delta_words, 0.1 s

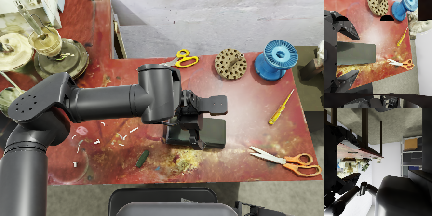R 59 777 -48, -97 0 24, 0 -100 0, 90. L 147 758 189, 42 91 -5, -11 0 -99, 108. Camera 844, 0 94 33, 100 0 0

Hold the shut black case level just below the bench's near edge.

R left 7 up 1 away 2 tipaway 0 close 1 L right 0 tipaway 0
